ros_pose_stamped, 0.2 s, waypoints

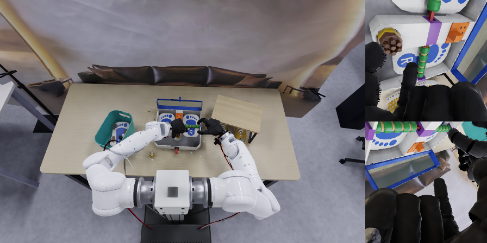R 430 -142 179, 2 94 -35, -100 2 0, 39, tips -49 -120 198, -28 -166 199, -42 -128 96, -29 -131 86, -8 -124 84. L 437 -14 112, 0 0 -100, 66 -76 0, 36, tips -21 130 202, -13 170 188, -28 134 93, -16 135 89, 2 128 78. Camera -147 -24 1279, 49 -2 -87, -2 -100 1
right_pose: {position: {x: 0.4305, y: -0.1419, z: 0.1795}, orientation: {x: -0.576, y: 0.584, z: 0.399, w: 0.409}}
right_gripper: {position: 0.0386}
right_thumb: {thumb_x: -0.0489, thumb_y: -0.1198, thumb_z: 0.1981}
right_index: {index_x: -0.0275, index_y: -0.1655, index_z: 0.1991}
right_middle: {middle_x: -0.0421, middle_y: -0.1279, middle_z: 0.0962}
right_ring: {ring_x: -0.0287, ring_y: -0.1311, ring_z: 0.0861}
right_little: {little_x: -0.0080, little_y: -0.1239, little_z: 0.0836}
left_pose: {position: {x: 0.4369, y: -0.0144, z: 0.1119}, orientation: {x: -0.937, y: -0.350, z: -0.001, w: 0.001}}
left_gripper: {position: 0.0356}
left_thumb: {thumb_x: -0.0206, thumb_y: 0.1299, thumb_z: 0.2017}
left_index: {index_x: -0.0128, index_y: 0.1700, index_z: 0.1878}
left_middle: {middle_x: -0.0283, middle_y: 0.1339, middle_z: 0.0930}
left_ring: {ring_x: -0.0160, ring_y: 0.1354, ring_z: 0.0893}
left_little: {little_x: 0.0022, little_y: 0.1279, little_z: 0.0779}

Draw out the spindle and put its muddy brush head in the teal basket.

right_pose: {position: {x: 0.4217, y: -0.1459, z: 0.1819}, orientation: {x: -0.545, y: 0.557, z: 0.442, w: 0.445}}
right_gripper: {position: 0.0420}
right_thumb: {thumb_x: -0.0487, thumb_y: -0.1200, thumb_z: 0.1981}
right_index: {index_x: -0.0274, index_y: -0.1654, index_z: 0.1990}
right_little: {little_x: -0.0081, little_y: -0.1240, little_z: 0.0835}
left_pose: {position: {x: 0.4371, y: -0.0141, z: 0.1119}, orientation: {x: -0.937, y: -0.350, z: -0.001, w: 0.002}}
left_gripper: {position: 0.0376}
left_thumb: {thumb_x: -0.0199, thumb_y: 0.1304, thumb_z: 0.2015}
left_index: {index_x: -0.0120, index_y: 0.1686, index_z: 0.1871}
